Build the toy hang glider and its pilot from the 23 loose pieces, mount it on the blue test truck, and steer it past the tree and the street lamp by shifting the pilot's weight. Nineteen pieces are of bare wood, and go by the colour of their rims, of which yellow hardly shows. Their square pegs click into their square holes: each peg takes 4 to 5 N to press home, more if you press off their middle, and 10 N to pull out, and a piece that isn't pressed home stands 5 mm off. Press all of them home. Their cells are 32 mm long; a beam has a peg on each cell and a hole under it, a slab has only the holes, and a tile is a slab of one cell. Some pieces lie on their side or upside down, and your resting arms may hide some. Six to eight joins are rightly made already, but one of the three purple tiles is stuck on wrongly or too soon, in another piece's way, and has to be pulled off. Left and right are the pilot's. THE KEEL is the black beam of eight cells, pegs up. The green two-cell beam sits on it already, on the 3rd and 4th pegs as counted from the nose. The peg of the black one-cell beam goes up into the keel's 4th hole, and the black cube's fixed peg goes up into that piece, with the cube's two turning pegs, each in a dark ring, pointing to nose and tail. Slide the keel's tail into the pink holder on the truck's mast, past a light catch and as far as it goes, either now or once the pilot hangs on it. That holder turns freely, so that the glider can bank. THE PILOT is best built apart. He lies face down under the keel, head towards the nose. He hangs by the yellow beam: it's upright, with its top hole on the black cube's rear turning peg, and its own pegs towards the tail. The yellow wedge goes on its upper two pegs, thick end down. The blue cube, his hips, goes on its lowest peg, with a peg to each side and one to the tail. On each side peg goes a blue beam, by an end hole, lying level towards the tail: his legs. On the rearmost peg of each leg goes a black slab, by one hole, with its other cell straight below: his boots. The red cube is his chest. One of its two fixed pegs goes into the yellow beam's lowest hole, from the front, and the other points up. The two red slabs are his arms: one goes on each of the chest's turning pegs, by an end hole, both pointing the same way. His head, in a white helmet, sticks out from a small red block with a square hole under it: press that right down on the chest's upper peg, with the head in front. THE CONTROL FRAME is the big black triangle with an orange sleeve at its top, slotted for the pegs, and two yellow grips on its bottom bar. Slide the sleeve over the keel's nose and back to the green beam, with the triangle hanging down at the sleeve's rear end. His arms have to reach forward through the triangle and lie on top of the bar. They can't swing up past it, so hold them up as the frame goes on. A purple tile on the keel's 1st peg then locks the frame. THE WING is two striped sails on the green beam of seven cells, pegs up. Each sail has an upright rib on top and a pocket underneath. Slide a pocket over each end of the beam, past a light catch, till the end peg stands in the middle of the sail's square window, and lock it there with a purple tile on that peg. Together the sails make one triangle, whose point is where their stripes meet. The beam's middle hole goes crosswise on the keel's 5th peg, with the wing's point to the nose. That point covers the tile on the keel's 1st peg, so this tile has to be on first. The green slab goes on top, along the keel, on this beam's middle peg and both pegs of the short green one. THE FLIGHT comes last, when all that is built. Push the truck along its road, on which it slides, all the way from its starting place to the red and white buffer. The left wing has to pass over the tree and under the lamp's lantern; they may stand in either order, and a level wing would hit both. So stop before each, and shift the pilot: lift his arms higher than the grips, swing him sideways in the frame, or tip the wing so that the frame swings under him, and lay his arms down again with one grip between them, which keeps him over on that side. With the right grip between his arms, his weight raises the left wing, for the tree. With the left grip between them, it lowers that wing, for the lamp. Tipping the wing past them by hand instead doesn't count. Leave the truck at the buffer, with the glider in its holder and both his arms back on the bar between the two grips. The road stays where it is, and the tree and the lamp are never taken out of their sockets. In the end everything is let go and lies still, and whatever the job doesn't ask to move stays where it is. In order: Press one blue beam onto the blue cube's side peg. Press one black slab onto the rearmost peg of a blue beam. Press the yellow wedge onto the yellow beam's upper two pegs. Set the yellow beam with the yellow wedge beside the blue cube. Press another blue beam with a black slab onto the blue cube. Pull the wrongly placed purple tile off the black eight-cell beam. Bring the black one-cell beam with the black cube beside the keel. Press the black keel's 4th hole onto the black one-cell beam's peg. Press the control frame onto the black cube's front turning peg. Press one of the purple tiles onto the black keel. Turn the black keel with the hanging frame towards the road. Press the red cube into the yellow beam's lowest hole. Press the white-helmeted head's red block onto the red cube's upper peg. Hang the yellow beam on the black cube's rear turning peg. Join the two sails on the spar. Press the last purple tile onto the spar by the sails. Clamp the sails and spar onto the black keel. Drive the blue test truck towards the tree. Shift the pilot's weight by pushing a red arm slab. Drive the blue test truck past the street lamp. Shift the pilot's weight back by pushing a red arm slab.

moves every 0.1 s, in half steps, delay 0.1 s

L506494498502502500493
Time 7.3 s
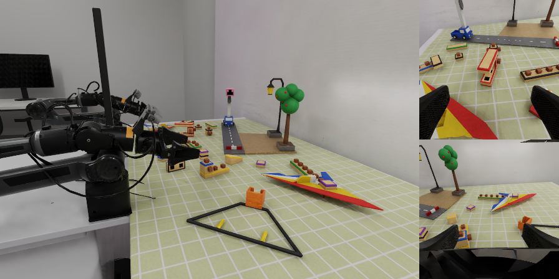C517 R487549392591519535535505407100 L432553525589536528527509404100

L510488497502506500493
L516480495504508502500
L522472493504510500500
L528464491504512498500
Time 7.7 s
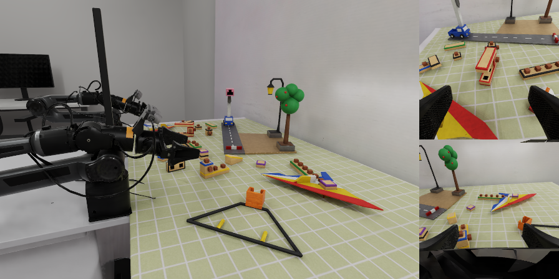C517 R487549392591519535535505407100 L433554524588539527524511404093

L533462488504512496500
L539460484504514496500
L543460480504516496500
L549460473506520496500
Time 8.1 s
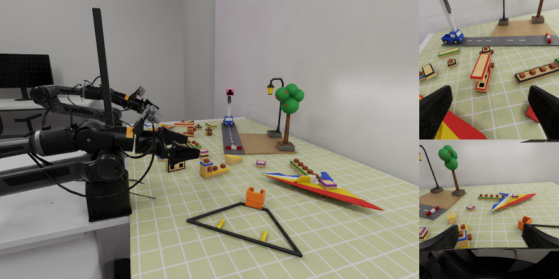C517 R487549392591519535535505407100 L438550523589540521517514402093

L556460469506522496500
L562464459506526496500
L564466453506528496500
L567470443506530496500
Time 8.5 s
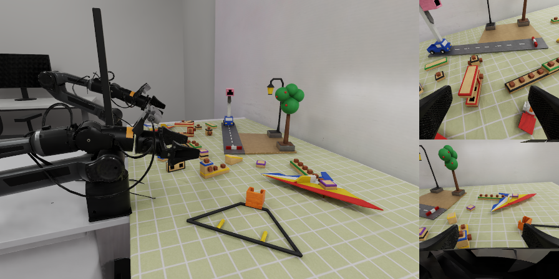C517 R487549392591519535535505407100 L446547517591541511504517401093

L567474437506532496500
L570482426504534498500
L570486416504538498500
L572498390500544498500
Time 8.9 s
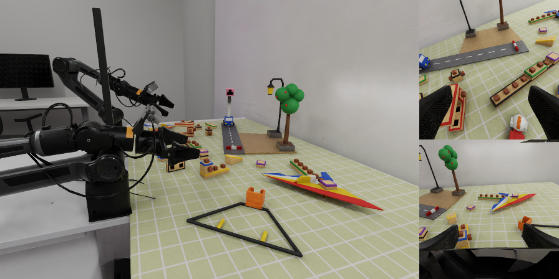C517 R487549392591519535535505407100 L456545507591542496486520403093

L573510368496552500500
L562524349494556502500
L550532340490558503500
L530544337490556507500
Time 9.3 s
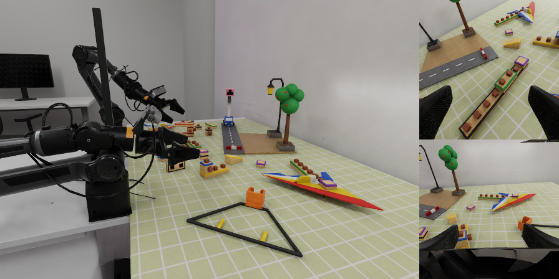C517 R487549392591519535535505407100 L466550487584546471459520411093

L514550337486554509500
L496556342485554511500
L484560349485552513500
L475558367485544513500
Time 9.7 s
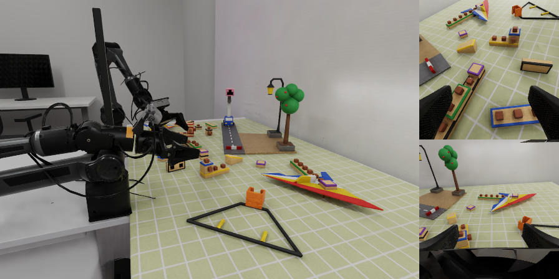C517 R487549392591519535535505407100 L467561462567550446432512427093

L470554380485540513500
L481542405488528509500
L492534419490518505500
L501516448492510502500
